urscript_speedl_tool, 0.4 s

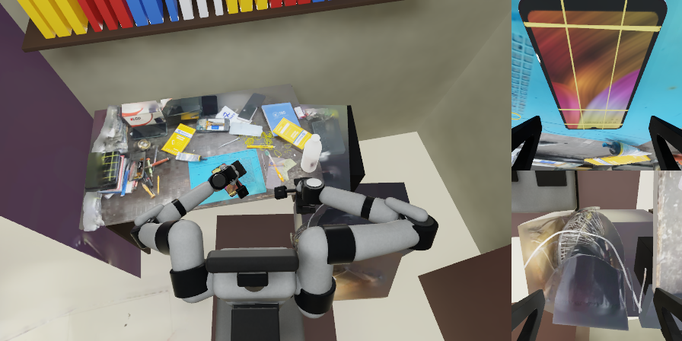R 153 1066 426, 0 100 0, -1 0 100, 89. L -151 1166 585, -26 91 33, -80 -1 -60, 89. Camera 1213, -2 88 47, 100 2 0

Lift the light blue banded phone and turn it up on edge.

speedl(in_tool([0.000, 0.000, 0.000, 0.00, 0.00, 0.00]), a=5) # right
rq_move(2) # right
speedl(in_tool([-0.005, -0.004, 0.021, 0.00, 0.01, 0.00]), a=5) # left
rq_move(0) # left
